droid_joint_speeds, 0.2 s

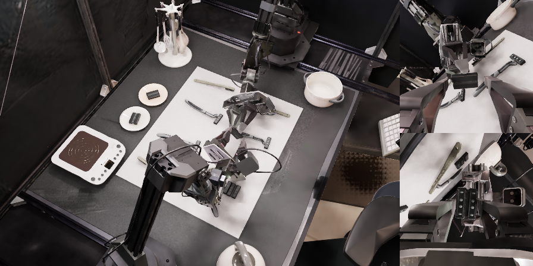R joints -2 18 52 -21 -54 -124, -42 -10 84, -26 92 -28, -71 1 71, 27. L joints -17 26 52 -25 -73 48, -48 13 86, 12 -99 -12, -70 0 -71, 54. Camera -244 589 989, 27 -49 -83, -88 -48 0

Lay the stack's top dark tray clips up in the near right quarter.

[0.01, 0.00, 0.00, 0.01, -0.04, 0.00, 1.00, -0.02, -0.01, -0.01, -0.03, 0.01, 0.01, 0.01]
